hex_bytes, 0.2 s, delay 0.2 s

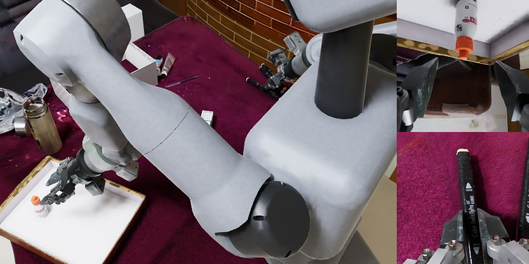R 218 878 1004, -40 81 42, 73 0 68, 15. L -364 804 539, -73 68 1, -2 0 -100, 53. Camera 899, 0 74 68, 100 0 0

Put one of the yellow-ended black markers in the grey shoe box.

8728007518037FD7FFFFF800800800800800800656
